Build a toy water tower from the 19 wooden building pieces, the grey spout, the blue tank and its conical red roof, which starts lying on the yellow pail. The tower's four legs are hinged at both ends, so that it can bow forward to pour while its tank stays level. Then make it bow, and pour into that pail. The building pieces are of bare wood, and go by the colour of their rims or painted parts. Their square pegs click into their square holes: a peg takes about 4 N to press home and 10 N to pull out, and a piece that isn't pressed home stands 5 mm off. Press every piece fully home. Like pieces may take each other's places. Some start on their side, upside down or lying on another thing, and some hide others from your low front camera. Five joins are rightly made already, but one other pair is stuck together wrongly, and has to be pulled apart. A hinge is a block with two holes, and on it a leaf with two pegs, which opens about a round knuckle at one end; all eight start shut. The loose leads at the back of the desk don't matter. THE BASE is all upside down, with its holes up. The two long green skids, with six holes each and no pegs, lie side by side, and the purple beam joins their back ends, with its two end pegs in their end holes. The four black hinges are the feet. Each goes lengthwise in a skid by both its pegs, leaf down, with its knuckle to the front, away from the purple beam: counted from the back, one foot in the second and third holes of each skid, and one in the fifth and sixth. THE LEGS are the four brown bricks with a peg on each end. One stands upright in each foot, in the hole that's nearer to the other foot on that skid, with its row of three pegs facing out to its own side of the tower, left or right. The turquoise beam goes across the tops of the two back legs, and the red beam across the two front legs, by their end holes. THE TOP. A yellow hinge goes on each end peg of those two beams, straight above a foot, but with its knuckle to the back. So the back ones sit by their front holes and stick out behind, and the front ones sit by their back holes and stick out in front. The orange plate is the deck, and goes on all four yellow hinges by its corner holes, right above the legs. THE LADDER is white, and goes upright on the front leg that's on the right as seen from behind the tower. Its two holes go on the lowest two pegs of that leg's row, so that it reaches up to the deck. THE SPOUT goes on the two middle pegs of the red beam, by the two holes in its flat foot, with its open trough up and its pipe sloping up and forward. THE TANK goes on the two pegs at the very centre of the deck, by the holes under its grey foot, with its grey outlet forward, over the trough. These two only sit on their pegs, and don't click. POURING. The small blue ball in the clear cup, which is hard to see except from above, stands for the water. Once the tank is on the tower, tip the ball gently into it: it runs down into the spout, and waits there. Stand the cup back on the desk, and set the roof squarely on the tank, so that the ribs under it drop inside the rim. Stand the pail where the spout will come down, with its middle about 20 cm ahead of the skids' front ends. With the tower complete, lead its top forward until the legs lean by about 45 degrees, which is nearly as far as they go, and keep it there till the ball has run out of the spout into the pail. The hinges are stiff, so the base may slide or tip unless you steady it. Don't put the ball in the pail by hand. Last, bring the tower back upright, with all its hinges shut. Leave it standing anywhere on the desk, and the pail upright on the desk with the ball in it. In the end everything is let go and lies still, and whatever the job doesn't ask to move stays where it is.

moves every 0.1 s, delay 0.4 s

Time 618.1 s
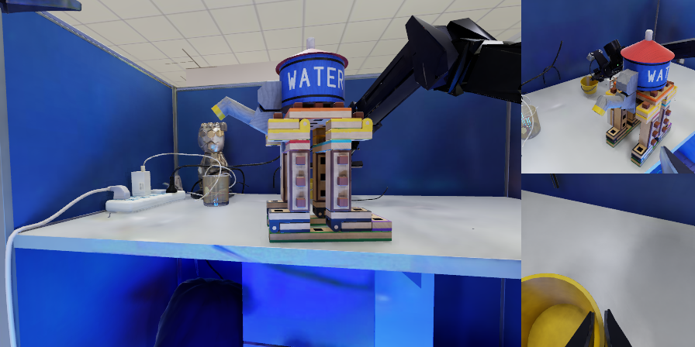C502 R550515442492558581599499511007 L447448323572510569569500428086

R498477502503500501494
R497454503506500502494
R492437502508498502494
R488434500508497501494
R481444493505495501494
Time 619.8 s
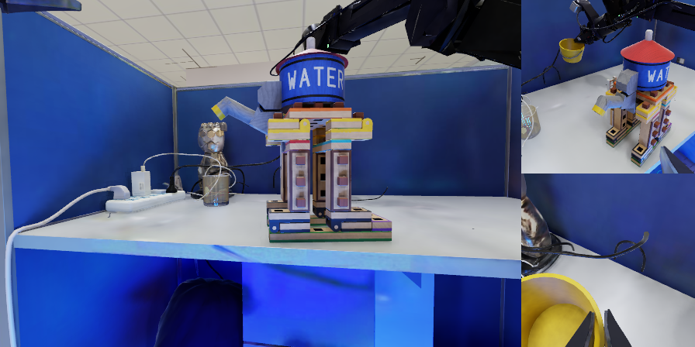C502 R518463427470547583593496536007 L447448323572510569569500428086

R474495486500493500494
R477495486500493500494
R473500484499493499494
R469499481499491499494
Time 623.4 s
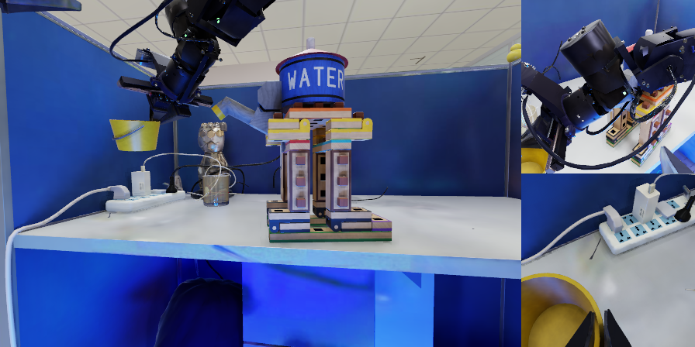C502 R445486367436554554565500576006 L447448323572510569569500428086

R503524499499504501494
R505518501500504502494
R510524503500505501494
R514533503498505499494
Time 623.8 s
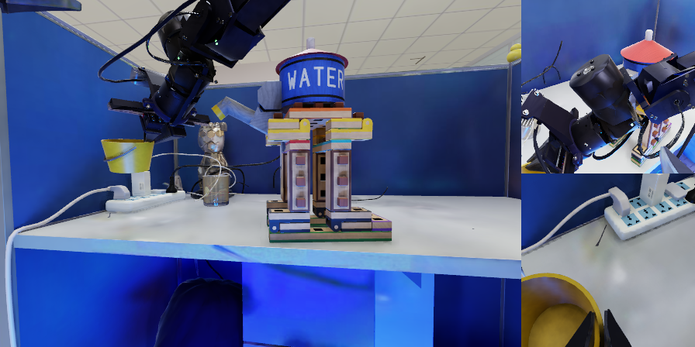C502 R446496364437554556567503574006 L447448323572510569569500428086

R510523504499504500494
R508518505499503500494
R508519504499503499494
R509520504499503498494
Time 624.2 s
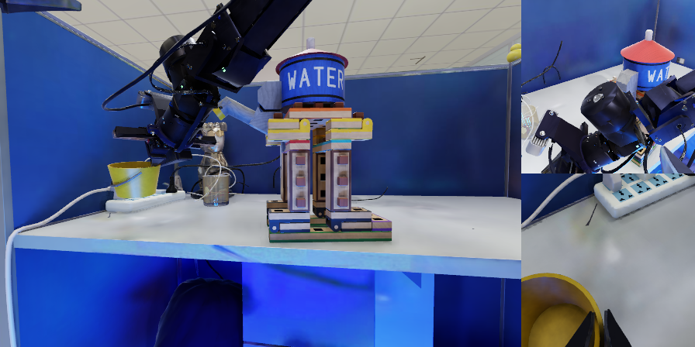C502 R450505363440556558571503571006 L447448323572510569569500428086

R509519504499503498494
R507516504
R505514503499502500494
R504513503
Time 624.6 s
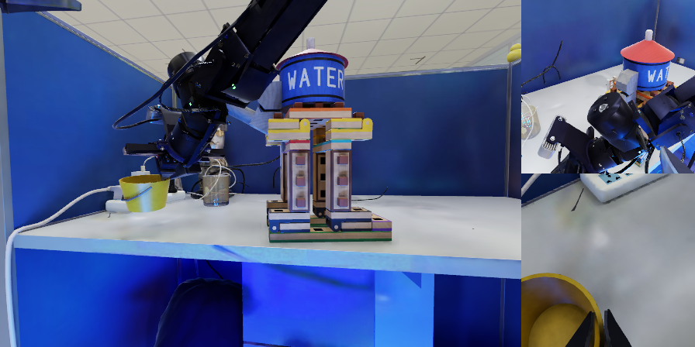C502 R453510364443556559573502568006 L447448323572510569569500428086

R504513502499502499494
R504513502
R505513502
R503511502
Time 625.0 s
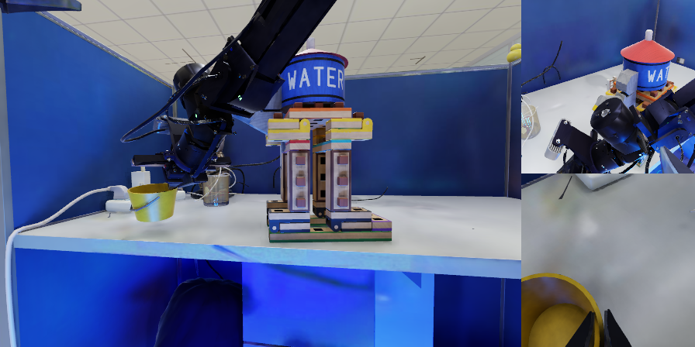C502 R456513365444557560574502567006 L447448323572510569569500428086

R501508502
R500506501
R500506501
R500506501
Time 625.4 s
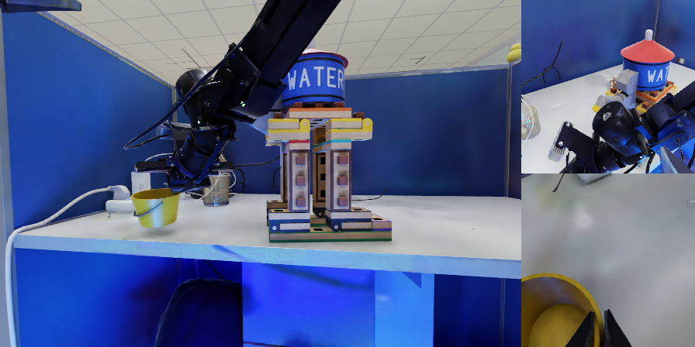C502 R457515365445558561575502566006 L447448323572510569569500428086

R500507501
R500507501
R500507500
R500507500
R500507500
R499506501
R499506501
R500505500
R500503501
R499503501
R500503501
